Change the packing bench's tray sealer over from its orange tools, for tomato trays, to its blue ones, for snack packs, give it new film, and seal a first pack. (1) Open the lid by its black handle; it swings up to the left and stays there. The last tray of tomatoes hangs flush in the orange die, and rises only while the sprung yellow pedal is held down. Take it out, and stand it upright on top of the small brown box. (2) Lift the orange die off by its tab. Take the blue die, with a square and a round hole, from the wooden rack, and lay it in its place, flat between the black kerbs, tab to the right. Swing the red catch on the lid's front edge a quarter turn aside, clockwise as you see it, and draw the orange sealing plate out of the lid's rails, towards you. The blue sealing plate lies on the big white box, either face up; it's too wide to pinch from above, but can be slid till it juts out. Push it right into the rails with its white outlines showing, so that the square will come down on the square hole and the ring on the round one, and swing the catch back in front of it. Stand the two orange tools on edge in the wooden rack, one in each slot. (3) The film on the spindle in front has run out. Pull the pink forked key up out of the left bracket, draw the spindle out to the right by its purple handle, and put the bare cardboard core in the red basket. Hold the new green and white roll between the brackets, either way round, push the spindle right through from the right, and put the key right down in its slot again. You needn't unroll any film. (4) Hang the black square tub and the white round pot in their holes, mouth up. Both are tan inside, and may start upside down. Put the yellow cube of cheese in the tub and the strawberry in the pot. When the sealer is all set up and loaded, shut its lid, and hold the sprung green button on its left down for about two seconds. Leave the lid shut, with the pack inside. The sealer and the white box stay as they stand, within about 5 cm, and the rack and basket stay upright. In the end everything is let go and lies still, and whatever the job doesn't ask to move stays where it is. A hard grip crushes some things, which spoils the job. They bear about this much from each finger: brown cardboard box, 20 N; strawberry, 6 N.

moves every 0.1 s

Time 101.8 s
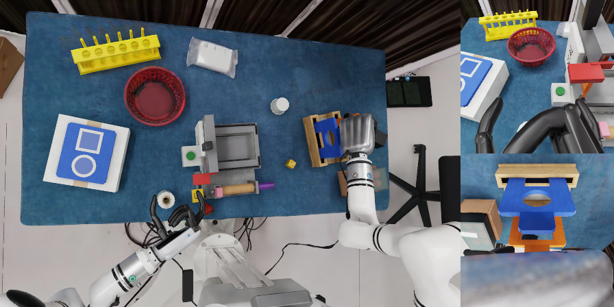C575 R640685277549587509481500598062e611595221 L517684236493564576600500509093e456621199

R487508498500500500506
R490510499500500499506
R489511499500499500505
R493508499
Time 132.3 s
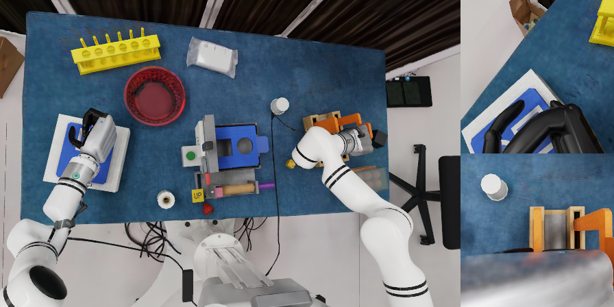C575 R637703277492594532598502519008e609621224 L460708281447582523573529562032e465612209

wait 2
R500500500500500500529 L499499502494503501500
R500500500500500500529 L499499503489507502500
R500491498500500500519 L497494506491507504500
R500483497500500500506 L497496504494505504500
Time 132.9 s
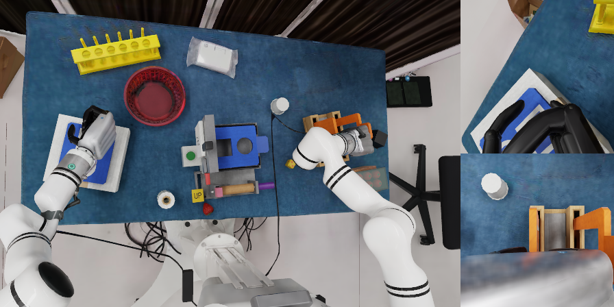C575 R637702277492594532598502519027e609620225 L460708282448584517576537554032e467608211

R500480497 L498498502496504502500
R500484498 L498498502497503501500
R500487498 L499498502498502501500
R499489499 L500498502498502501500
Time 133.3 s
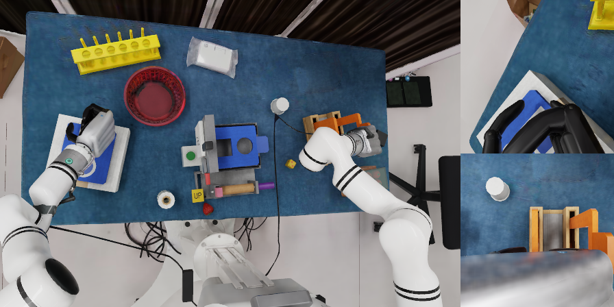C575 R638696276492594532598502519027e612613225 L460708282447583515577541549032e469607213

R498492499
R499493499 L499499501499502501500
R499493498 L500499501498502501500
R499493499
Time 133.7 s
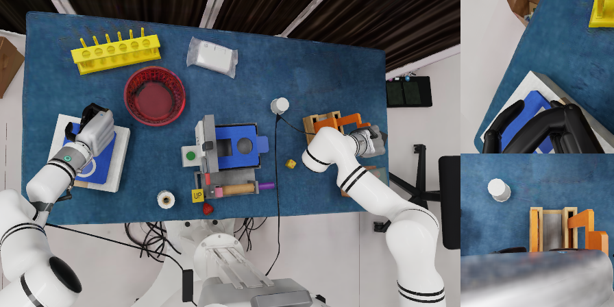C575 R638692275492594532598502519027e613611225 L460707283446583513578543546032e470606213

R498497499 L501499502494504501500
L499499502488507502500
L500497505493507503500
L501499503499504502500
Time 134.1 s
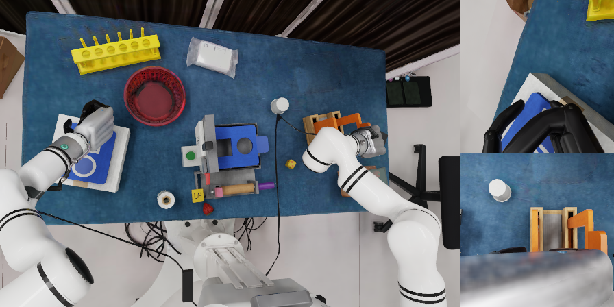C575 R638692275492594532598502519028e613610225 L459707284445583508579549536032e473606216

L501501498
hold
hold
hold
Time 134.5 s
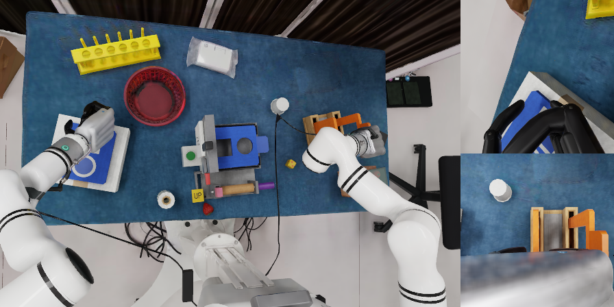C575 R638692275492594532598502519028e613610225 L460707283445583508580549536032e473607216

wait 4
L499510500
L499519500
L501522498
L501518499
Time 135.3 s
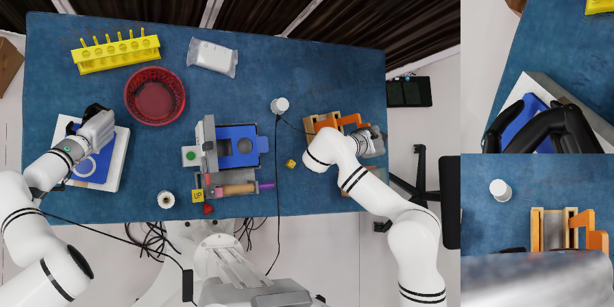C575 R638692275492594532598502519028e613610225 L459713283445583508580549536032e472611216

L500509500
L500504499
L499501490
L497501480
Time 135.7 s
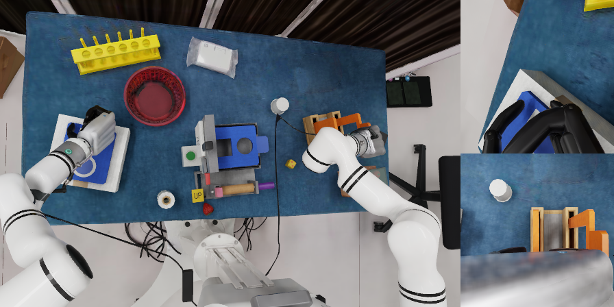C575 R638692275492594532598502519028e613610225 L459714281445583509580548536032e471612215

L494501474
L493502474
L494502474
L494502473
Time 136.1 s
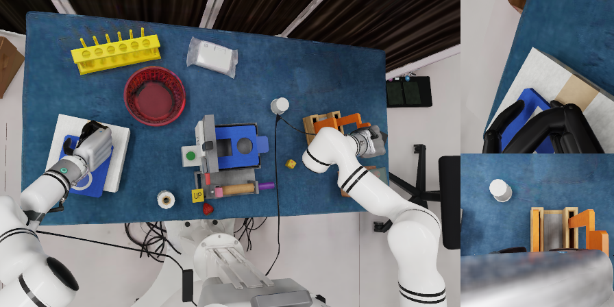C575 R638692275492594532598502519028e613610225 L458714273445583509580548536032e468609212

L496502482
L498501493
L499485497
L500470495499501501500
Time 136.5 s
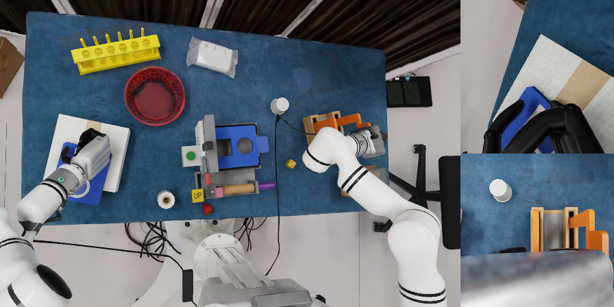C575 R638692275492594532598502519028e613610225 L457711268445583508580549536032e467604210

L500471489501504503500
L501482481501507505500
L501492469500508507500
L502492467501509508500
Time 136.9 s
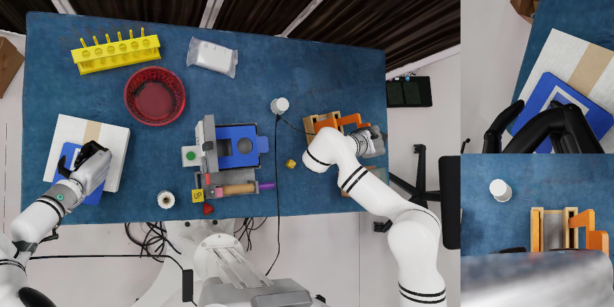C575 R638692275492594532598502519028e613610225 L458704259440578516579555528032e467595207

L501494465500508507500
L499495464501509508500
L500495463501511510500
L500498470500507508500
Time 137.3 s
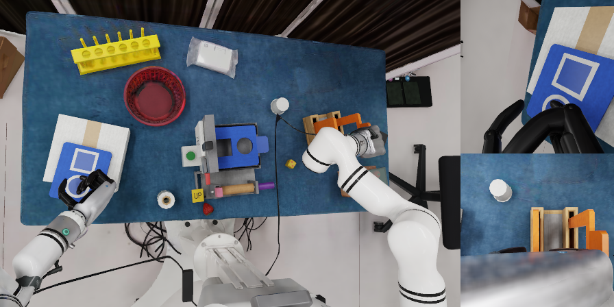C575 R638692275492594532598502519028e613610225 L459702245434570527575564518033e464590202

L500499473501509509500
L501500470503512511500
L500502468502513512500
L500504471502513512500
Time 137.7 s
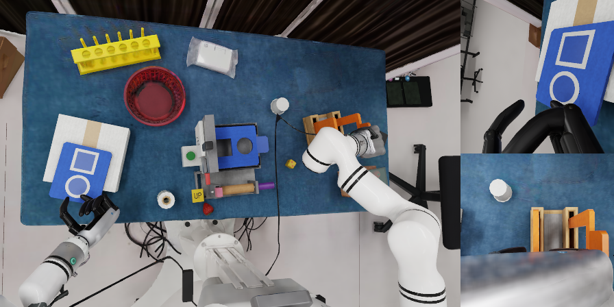C575 R638692275492594532598502519028e613610225 L459701236430558541567574508033e462588198

L500505476503513512500
L500507477503512511500
L500507480503513511500
L501509480502513511500
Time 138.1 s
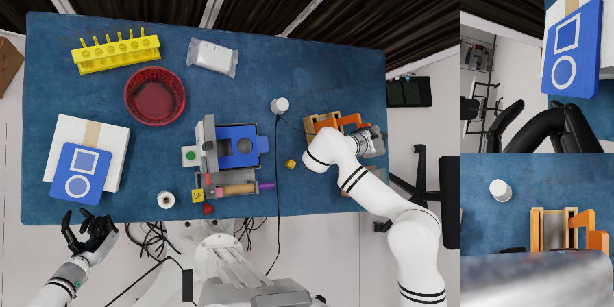C575 R638692275492594532598502519028e613610225 L460703227433541562551586499033e458591193

L501510483503513512500
L501511485503513512500
L501513487503512511500
L502513490503512511500
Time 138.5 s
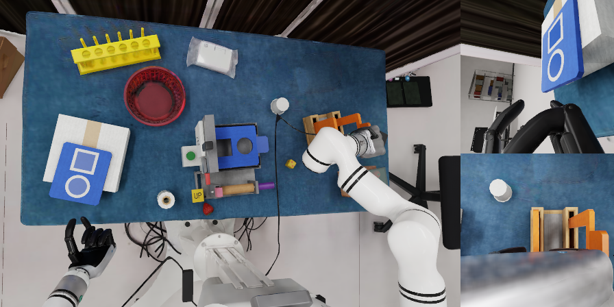C575 R638692275492594532598502519028e613610225 L460707222441525577534594496033e454597191

L501514495503512512500
L501515499504512512500
L501517502504512511500
L501516504503510510500
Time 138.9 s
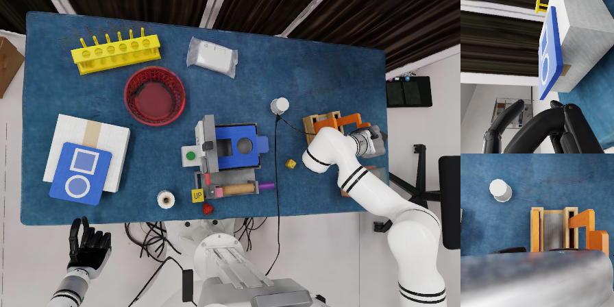C575 R638692275492594532598502519028e613610225 L461712222454510588515599497033e452605191

L501513505502507508500
L501510505502505506500
L501508504501505505500
L501507503501504504500
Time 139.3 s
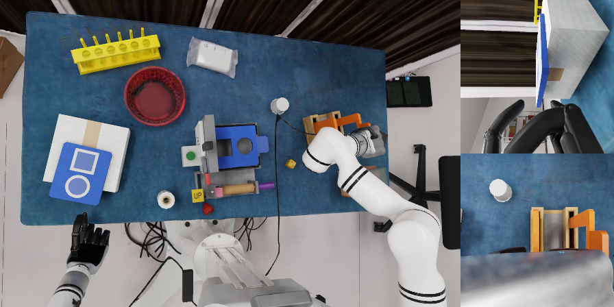C575 R638692275492594532598502519028e613610225 L461716224461504592506600498033e452611192

L501507504501504503500
L501507504501504503500
L501506504502504504500
L501504503501503503500
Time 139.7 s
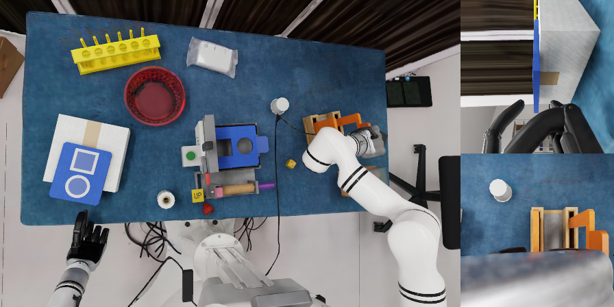C575 R638692275492594532598502519028e613610225 L461718225466500594501600500033e452613193

L501503501
hold
hold
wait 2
L495500509500502500500
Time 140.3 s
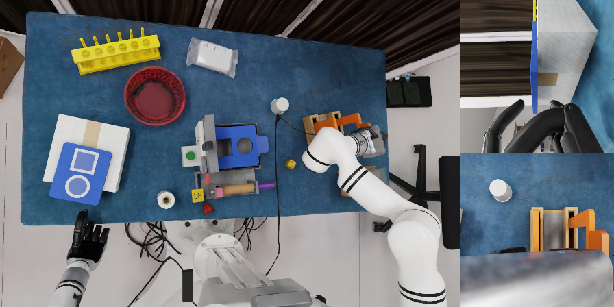C575 R638692275492594532598502519028e613610225 L461719226467501594500600499033e452614194

L491500515500503500500
L490499518501504501500
L493500513500504500500
L496499508
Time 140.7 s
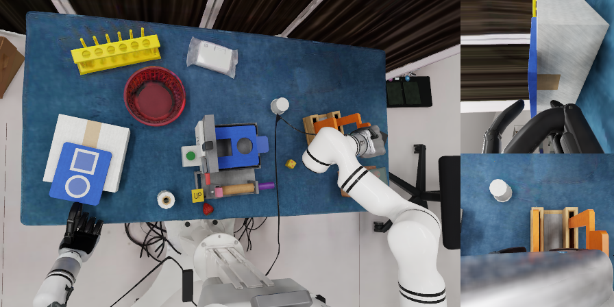C575 R638692275492594532598502519028e613610225 L458719231470500596501600500033e454613195

L498499506
L498500507
L498499508
L499499507
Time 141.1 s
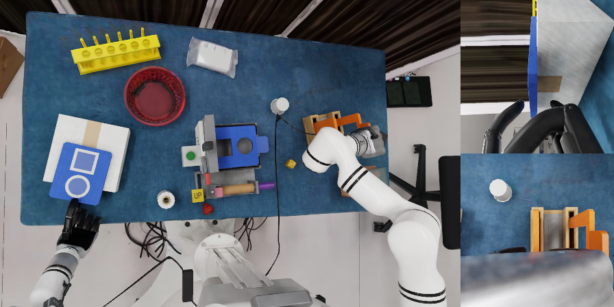C575 R638692275492594532598502519028e613610225 L457719234471501596500600499033e454612197

L499500507
L498500507
L499500507
L500500504500500500465
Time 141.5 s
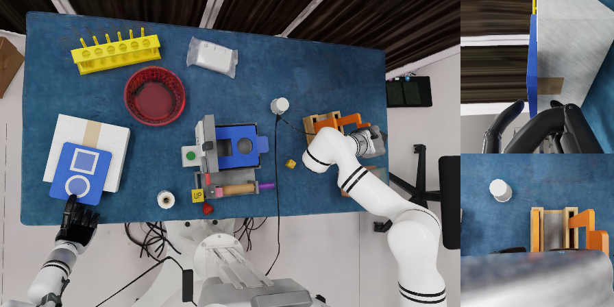C575 R638692275492594532598502519028e613610225 L456719236471500596500600500023e455612197

L501500502501500500465
L501500500500500500489
L501500499500500500495
L501500499500500500495
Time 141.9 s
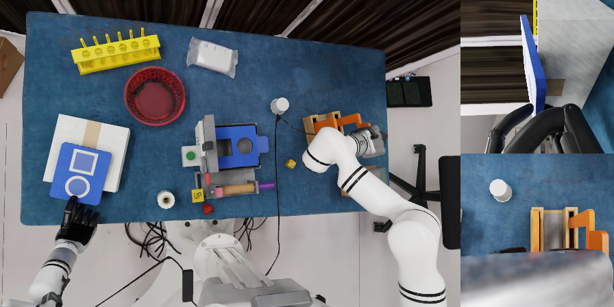C575 R638692275492594532598502519028e613610225 L456719236471500596500600500009e455612198

L501500499500500500495
hold
hold
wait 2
R489496494499503506508 L503486499499503499495
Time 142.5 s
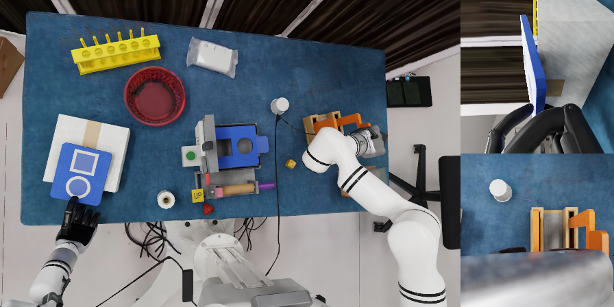C575 R637692274491594532598504518029e613609225 L457718236472501596500600500009e455611198

R478492487498505513508 L507471497498505498495
R481492489498504511506 L505473500499505500495
R480492488497504512500 L512484498498509499495
R473492484496506515500 L520492494496514497495
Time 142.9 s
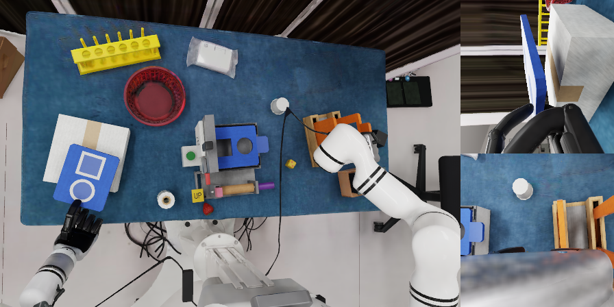C575 R628689269476593529597522511032e617603225 L461711234481505598503600495009e457602198

R482493490498504511500 L514495497497511498495
R482495489498504511500 L518493498497511498495
R475496484497506515500 L527490495496515497495
R471495483496506517500 L534486494497517497495
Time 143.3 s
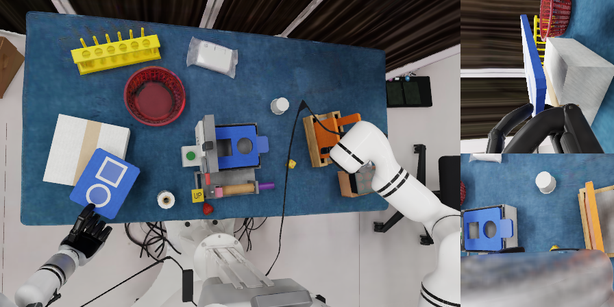C575 R620687264463589528593537504032e622599224 L469708232497511599506599489009e459599201

R473496484497506516500 L533484494497517497495
R481498489498505511500 L524488496497512498495
R482499489498504511500 L524487496498511498495
R479500487497504513500 L529485494497512498495
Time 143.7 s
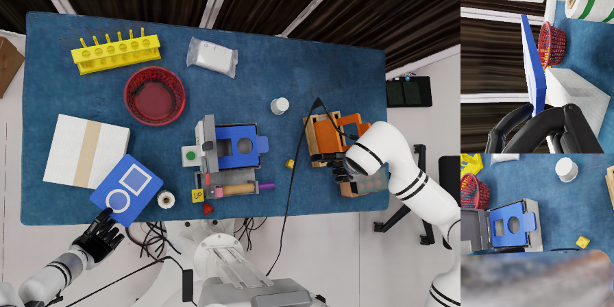C575 R611686259450582528584554496032e627597223 L480704229516515598506598484009e464594204

R481500488497504511500 L527486496498512498495
R481500489498504511500 L527486497498512498495
R477501487498505513500 L529485495497513498495
R480500489497504512500 L529485496497512498495
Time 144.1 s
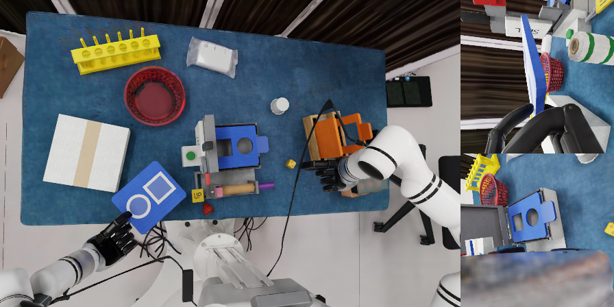C575 R602686254438573529573567489032e633596222 L491698226533519593506597478009e470588207

R480501488497504512500 L529486498497512498495
R478501487498505513500 L532486497497513498495
R480501488498504512500 L530487498498512498495
R481501488497504512500 L530488498497512499495
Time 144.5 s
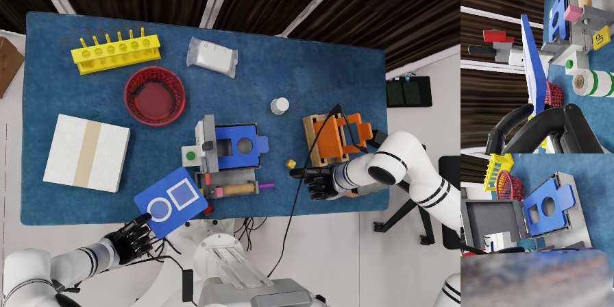C575 R593687248427561531559579482032e640598221 L504693225549522584504596472009e479583210

R478502487497505513500 L532489500496513500495
R480501488498504511500 L532489500496513499495
R480501488498504511500 L532491502496513500495
R478501487497505513500 L534492504495513501495
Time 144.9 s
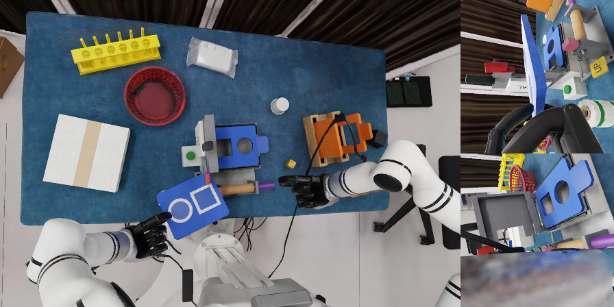C575 R584687243420550534543587475032e646601219 L517689226562528574499594465009e490580213

R480502488497504512500 L533492505496513500495
R476502486497505514500 L518496502498508500495
R471503482496506517500 L506499500
R471503481496506517500
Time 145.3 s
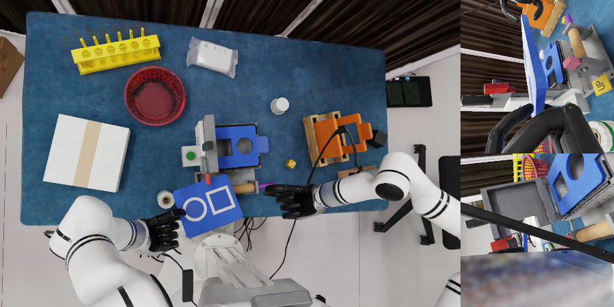C575 R574688237414534538523592469032e653607217 L523687227568530567496593463009e497579215

R475503484497505514500
R479502487497504511500
R489501493498502506500
R491501495499502505500
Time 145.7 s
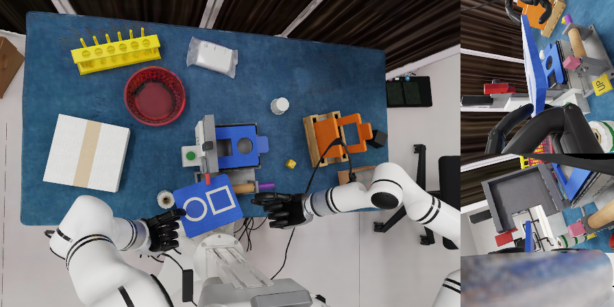C575 R568689233412525541510593465032e657613216 L523687227568530567496593463009e497579215

R490501494499502506500
R489501493499502506500
R491501495499502505500
R493501496499501504500
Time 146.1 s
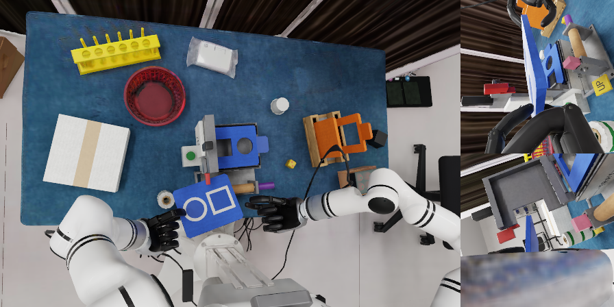C575 R564689231412518544502593464032e659617215 L523687227568530567496593463009e497579215

R494501496499501504500
R494501496499501504500
R494501496499501504500
R495500497500501503500
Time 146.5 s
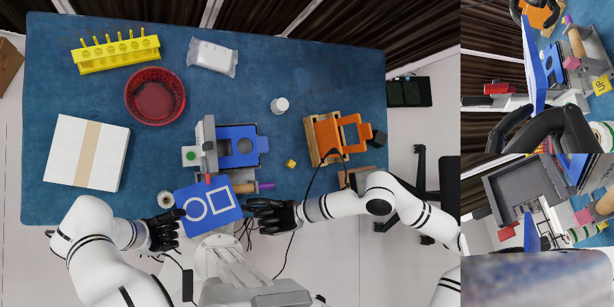C575 R562689229412515545496593462032e660619214 L523687227568530567496593463009e497579215

R497500499
hold
hold
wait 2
R494496504501499496500
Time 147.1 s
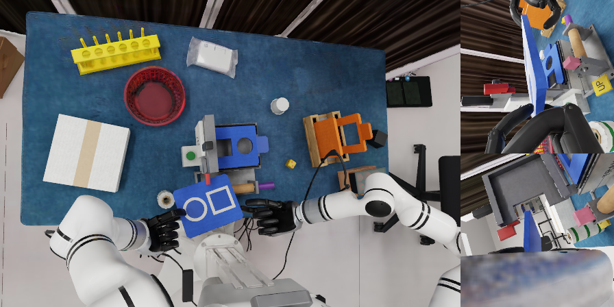C575 R561689229412515545496593462032e659619214 L523687227568530567496593463009e497579215

R488493508503497492500
R484492510504496492500
R486494509503497493500
R488496507502498495500
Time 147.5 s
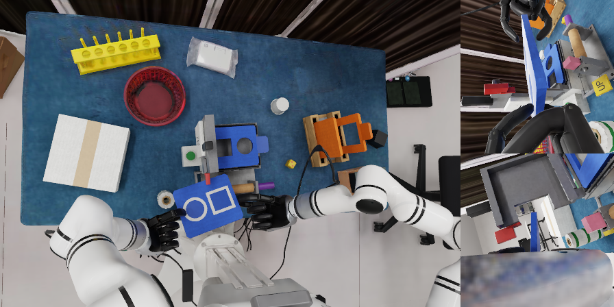C575 R556687233412522543507594466032e650614220 L523687227568530567496593463009e497579215

R490499504501498498500
R492501503
R493502503
R493502503
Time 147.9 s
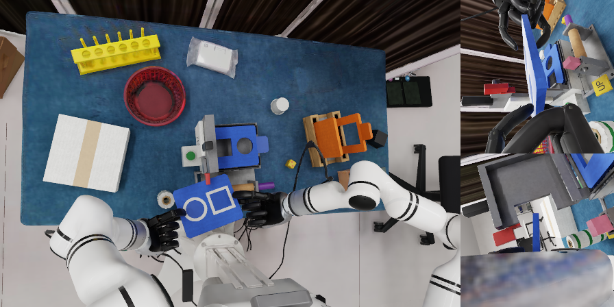C575 R553687235412523542508594467032e646614221 L523687227568530567496593463009e497579215

R493502502
R493502502
R496501501500500499465
R499500500500500499465
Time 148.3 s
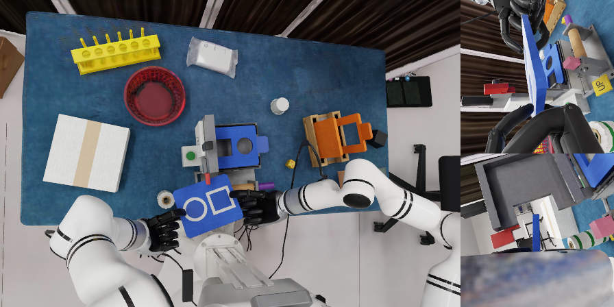C575 R550687236412523542508594467011e644615222 L523687227568530567496593463009e497579215

R500500499500500500489
hold
hold
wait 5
L500500500500500500533
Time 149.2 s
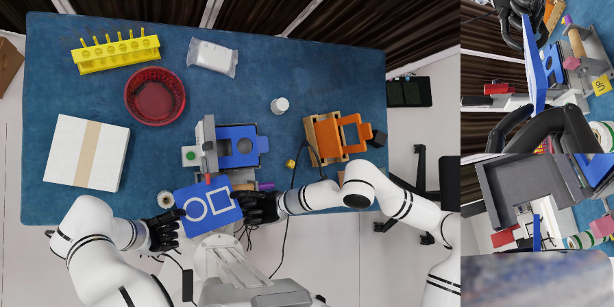C575 R550687235412523542508594467008e644615222 L523687227568530567496593463011e497579215

L500500500500500500533
L500500500500500500522
L500500500500500500506
hold
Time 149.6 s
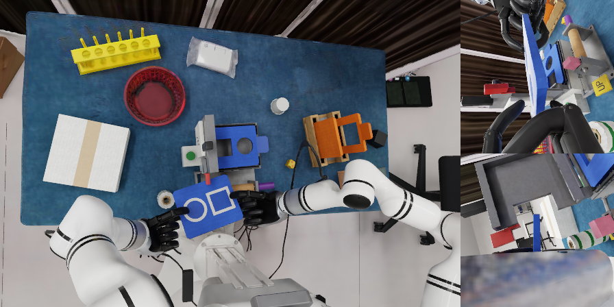C575 R550687235412523542508594467008e644615222 L523687227568530567496593463032e497579215

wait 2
L490495490
L479491480
L476491479
R507497489500503506496 L485492489496496493500
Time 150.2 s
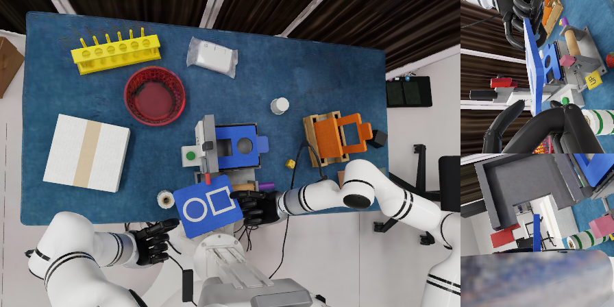C575 R550687235412523542508594467008e644615222 L517685221568530566495593463032e493576212

R513495478500506513496 L493493497493493486500
R516494476501507516496 L495494499491492484500
R513493482502507517496 L498494499491492484500
R510494488502507517496 L501494499490491484500
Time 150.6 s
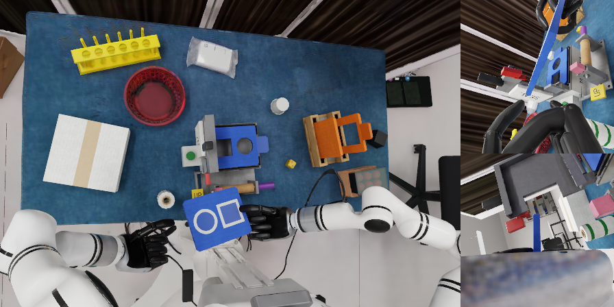C575 R556685227413504550486594469008e662621212 L515682220567523570518587454032e483586214

R509495491502508517496 L504495498489491484500
R508496493502508517496 L507494497489491485500
R508497494502507517496 L509494497490491485500
R507497498502508517496 L510494498490491485500
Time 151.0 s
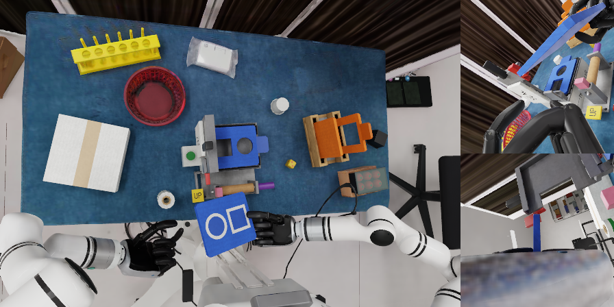C575 R559684224420481556462589475008e673635196 L518679220562520576542573446032e476597215

R506496503501509517496 L511495498489491485500
R506495510501510517496 L512494497489491486500
R506495515501510516496 L513494497489491486500
R506495525500511516496 L514494497488491486500
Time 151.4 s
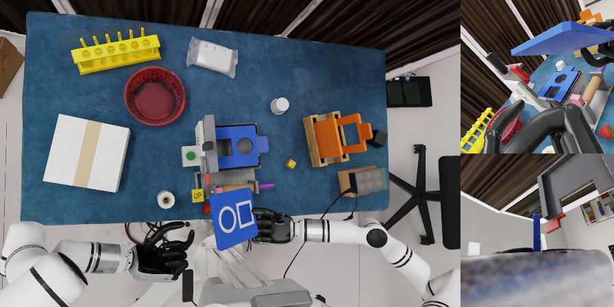C575 R562682228435460565438577486008e672653177 L523677219555521581564551443032e471608214

R506495532500511516496 L514494497488491485500
R505495537500511514496 L513494497490491487500
R504495537500510513496 L512495498491492488500
R502495529500507510496 L509496498492494491500
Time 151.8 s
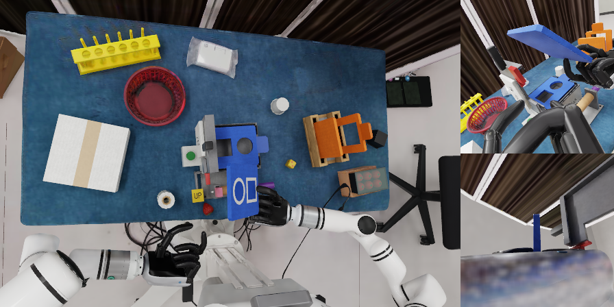C575 R564680242454449572423564496008e663664172 L528675218550523583578531445032e469616213

R501498515499504505496 L511496498491493490500
R499498503 L513494498490492487500
L515494498488491486500
L515494498488491486500
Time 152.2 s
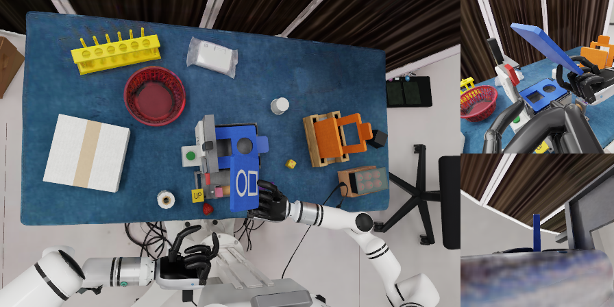C575 R564679244457448573422562498008e661666172 L533673217546527585586512450032e468623212

Re504496505 L515494498488490486500
Re505495505 L515494499488490486500
L515494499488491486500
L515494500488491485500
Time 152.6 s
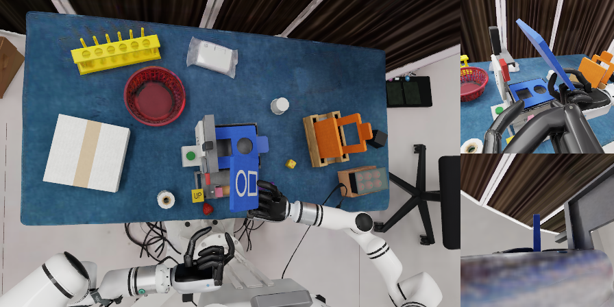C575 R564680244457448573422562498008e662665173 L540670217540533586592484463032e467634208

L515494501488491485500
L515494501488491486500
L515495503488491486500
L516495504488491486500
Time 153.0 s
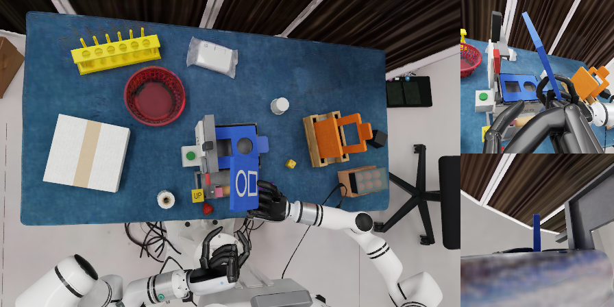C575 R564679244457448573422562498008e662665173 L545668218537539585591464477032e469643205

L515496506489492486500
L512497507490494488500
L509497507492495491500
Re503496504 L507497506494496493500
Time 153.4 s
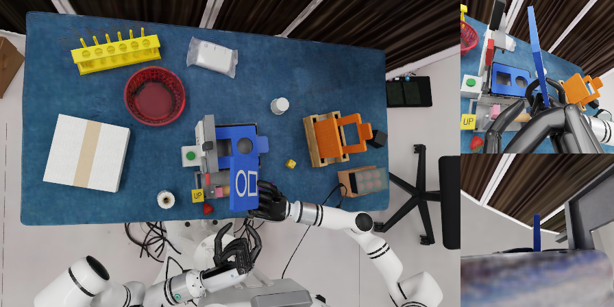C575 R564679244457448573421562498008e662664173 L551666221536545582584447492032e473651202

Re504496505 L506498505495497494500
L505499504496497495500
L504499504496497495500
L504499504496497495500
